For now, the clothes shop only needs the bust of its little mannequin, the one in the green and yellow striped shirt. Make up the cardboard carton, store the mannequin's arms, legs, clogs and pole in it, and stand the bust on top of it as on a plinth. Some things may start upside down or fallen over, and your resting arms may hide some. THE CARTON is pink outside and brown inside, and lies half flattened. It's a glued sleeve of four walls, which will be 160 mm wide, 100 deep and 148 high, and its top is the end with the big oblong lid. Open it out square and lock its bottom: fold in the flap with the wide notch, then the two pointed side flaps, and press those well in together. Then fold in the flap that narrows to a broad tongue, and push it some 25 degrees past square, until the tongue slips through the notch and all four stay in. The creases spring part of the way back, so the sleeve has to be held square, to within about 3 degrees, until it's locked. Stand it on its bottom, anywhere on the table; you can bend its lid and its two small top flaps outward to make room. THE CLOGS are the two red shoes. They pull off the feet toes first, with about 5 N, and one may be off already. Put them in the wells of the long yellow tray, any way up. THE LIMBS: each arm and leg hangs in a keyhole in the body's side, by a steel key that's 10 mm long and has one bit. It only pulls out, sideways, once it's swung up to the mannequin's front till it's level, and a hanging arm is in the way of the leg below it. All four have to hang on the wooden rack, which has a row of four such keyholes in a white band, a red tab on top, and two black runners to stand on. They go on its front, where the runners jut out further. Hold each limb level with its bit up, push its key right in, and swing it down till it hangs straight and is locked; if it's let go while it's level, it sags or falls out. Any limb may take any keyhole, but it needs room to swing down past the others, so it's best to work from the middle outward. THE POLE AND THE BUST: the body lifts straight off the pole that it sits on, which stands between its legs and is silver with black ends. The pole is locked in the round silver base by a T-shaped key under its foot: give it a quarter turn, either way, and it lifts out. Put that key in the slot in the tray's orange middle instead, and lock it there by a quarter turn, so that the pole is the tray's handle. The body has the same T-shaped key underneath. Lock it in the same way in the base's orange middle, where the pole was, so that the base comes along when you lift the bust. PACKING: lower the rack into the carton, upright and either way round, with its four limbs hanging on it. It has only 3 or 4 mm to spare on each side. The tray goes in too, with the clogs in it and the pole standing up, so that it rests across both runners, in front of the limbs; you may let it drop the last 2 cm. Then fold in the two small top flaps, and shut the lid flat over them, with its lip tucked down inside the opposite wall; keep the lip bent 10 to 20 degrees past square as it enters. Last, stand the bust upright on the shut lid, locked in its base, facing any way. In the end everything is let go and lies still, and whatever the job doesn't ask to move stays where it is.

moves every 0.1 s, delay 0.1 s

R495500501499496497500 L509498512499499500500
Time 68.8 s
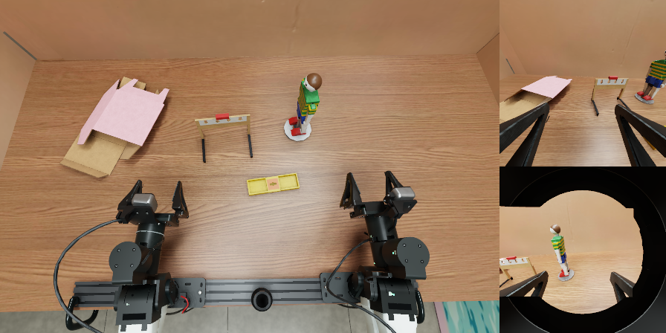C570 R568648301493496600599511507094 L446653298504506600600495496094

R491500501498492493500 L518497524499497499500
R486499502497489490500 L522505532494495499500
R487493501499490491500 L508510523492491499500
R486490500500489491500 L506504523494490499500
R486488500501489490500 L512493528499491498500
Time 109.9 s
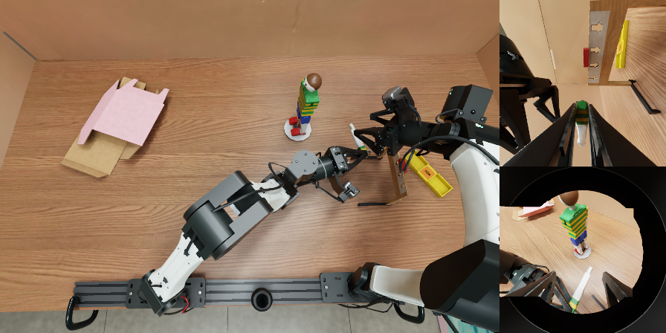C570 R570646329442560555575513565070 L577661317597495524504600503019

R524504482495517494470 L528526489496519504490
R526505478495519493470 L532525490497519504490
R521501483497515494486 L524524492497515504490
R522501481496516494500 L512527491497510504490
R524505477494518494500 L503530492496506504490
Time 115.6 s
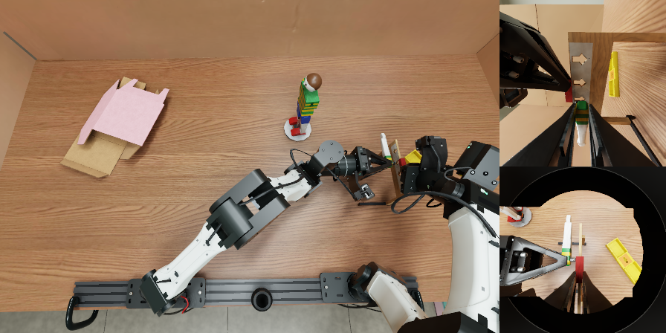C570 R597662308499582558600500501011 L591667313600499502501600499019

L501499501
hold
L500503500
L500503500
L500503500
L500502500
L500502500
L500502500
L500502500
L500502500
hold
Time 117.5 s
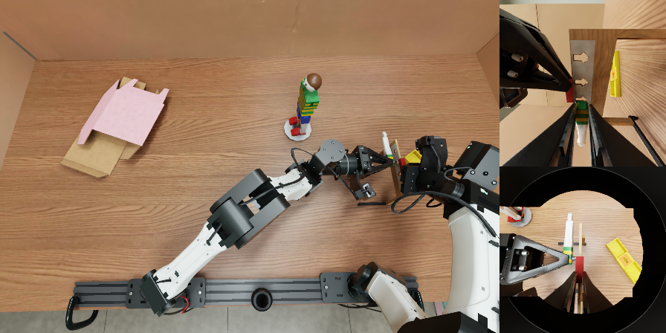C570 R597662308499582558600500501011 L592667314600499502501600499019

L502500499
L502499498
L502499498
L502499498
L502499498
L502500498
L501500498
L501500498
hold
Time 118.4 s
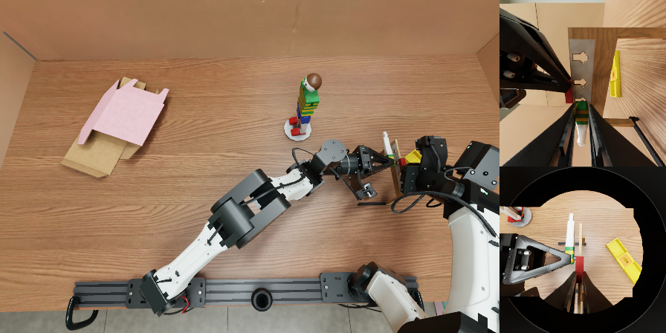C570 R597662308499582558600501501011 L593667314600499502501600499019

hold
L502500500
L504500501
L505500500
L506500500
L506500501
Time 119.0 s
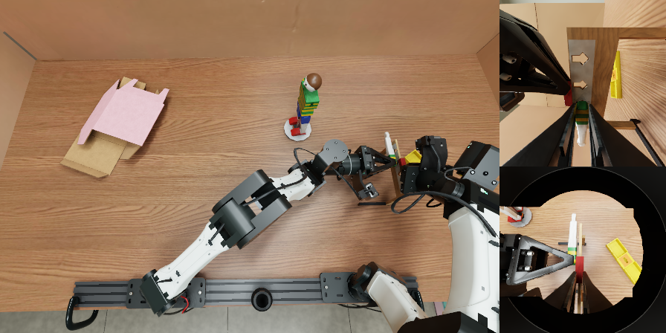C570 R597662308499582558600501501011 L594667314600499502501600499019

L506500501
L503501501
L502501500
hold
hold
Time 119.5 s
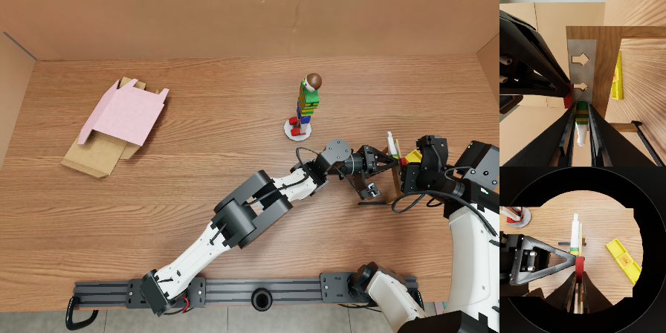C570 R597662308500582558600500500011 L596667314600499502501600500019

hold
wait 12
L500500500477500500490
L500500500454501499490
L500500500435502499490
L500500500426502499490
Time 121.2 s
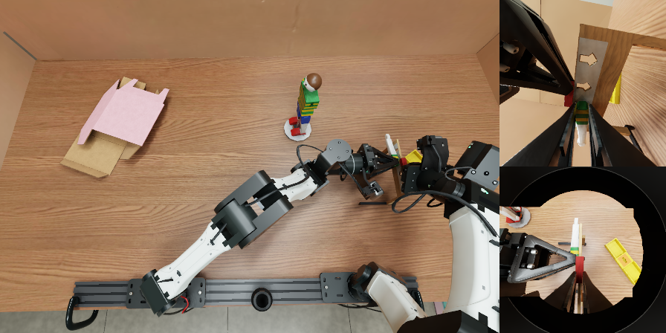C570 R597662308500582558600500500011 L596667314600499502502595470019

L500500500421502499490
L500500500419502499490
R498499500 L499501500418502499490
R498499500 L499502500417503498490
R498499500 L499502499439502499490
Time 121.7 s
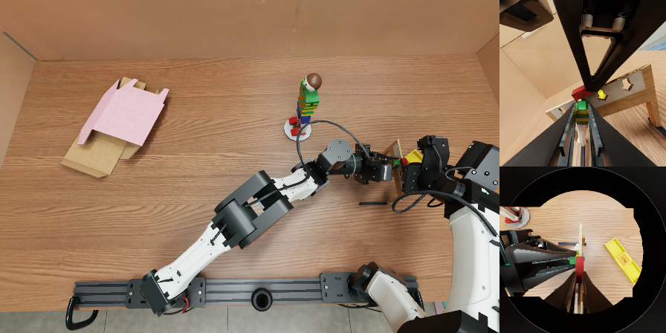C570 R598662308500582558600500499011 L596667314600499503503533406019

R498499500 L499502499461502500490
R497499500 L499502499479502500490
R497499500 L499503499487502500490
R497499500 L499502499491501500490
R497499500 L499502499493501500490
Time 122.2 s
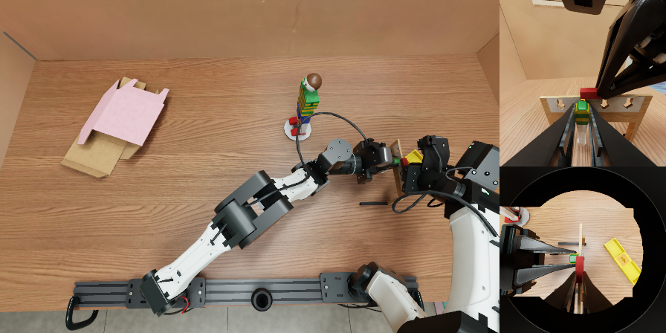C570 R598662308501582558600500500011 L596667315600499503503504400019

R497499500 L499503499495501500490
R498500500 L499503499496501501490
R498500500 L499503499496501501490
R498500500 L499503498497501500490
R498500500 L499502499497501500490
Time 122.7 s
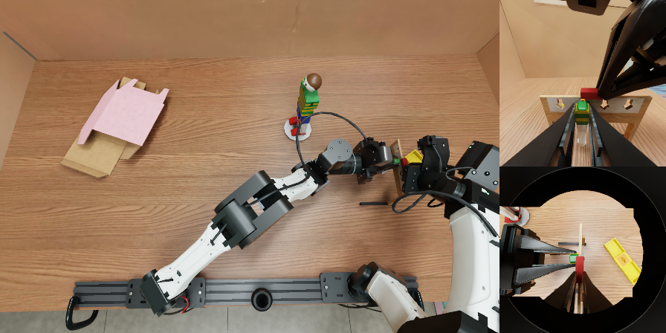C570 R598662308501582558600499500011 L596667315600499503503502400019

R498500500 L498503499497501501490
R498500500500500500528 L499503498497501501514
R498500500500500500528 L499502498497501500512
R500500500500501500519 L498502499498501500508
R508501500499503498500 L498498499
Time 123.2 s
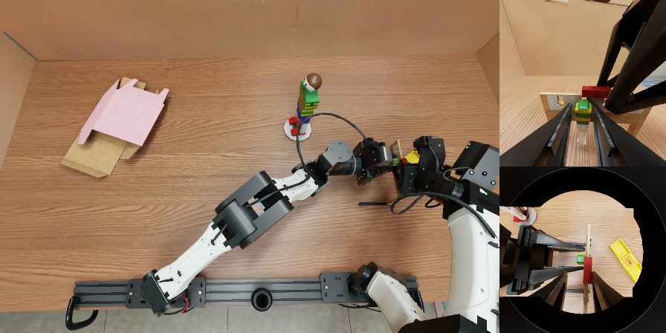C570 R594661308496581558600503504038 L597668315600500504504499400031

R511502499499504497500 L497497499
R511502499499504497500 L497497499
R510502499498504497500 L497497499
R509502500499504498500 L498498499
R508502500499503498500 L498498499
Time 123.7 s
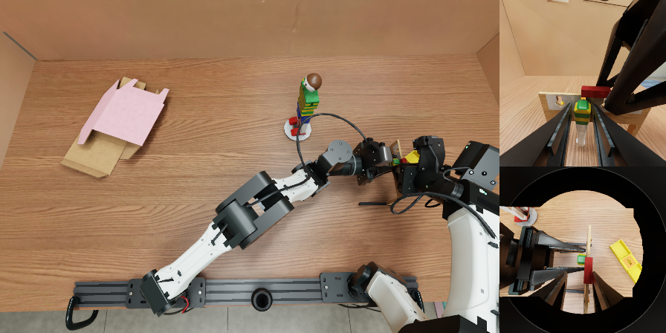C570 R595662308497581558600501503038 L597668314600499503503499400031

R505502500 L498499500
R504502500 L492490500501501499500
R503502500 L486481499502502498500
R503490500502501499500 L483479500502502498500
R504478501505500498500 L482471504503501496500
